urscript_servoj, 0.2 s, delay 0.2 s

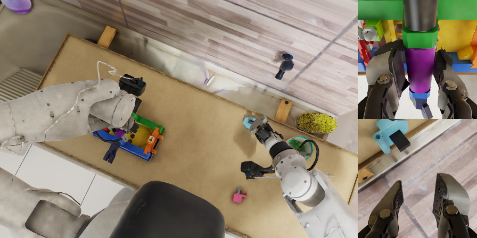R joints -114 38 114 -124 -106 -13 -2, 457 -147 116, 58 51 -64, -5 80 60, 35. L joints 98 53 -115 -126 -69 36 -54, 287 215 127, -2 0 -100, -2 -100 0, 29. Camera 189 1 1060, 19 8 -98, 40 -91 0
servoj([-1.9817, 0.6644, 1.9898, -2.1664, -1.8445, -0.2339, -0.0353]) # right
rq_move(181) # right
servoj([1.7031, 0.9185, -2.0069, -2.2002, -1.2049, 0.6232, -0.9501]) # left
rq_move(194) # left

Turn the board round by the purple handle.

rq_move(180) # right
servoj([1.7035, 0.9251, -1.9982, -2.2116, -1.2141, 0.6160, -0.9230]) # left
rq_move(255) # left
